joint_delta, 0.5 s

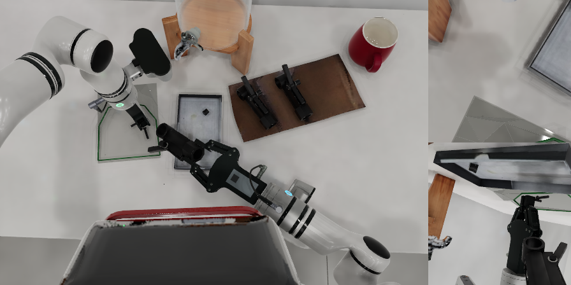R joints -15 123 -116 -59 135 56 -339, 284 15 147, 57 82 -4, -80 55 -24, 30. L joints -64 -107 140 33 -79 -59 32, 402 139 14, 4 -8 -100, -87 -50 0, 7. Camera 105 -15 796, 29 0 -96, -1 -100 0

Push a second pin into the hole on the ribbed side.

R500500500500500500500470 L486552453507448444511493
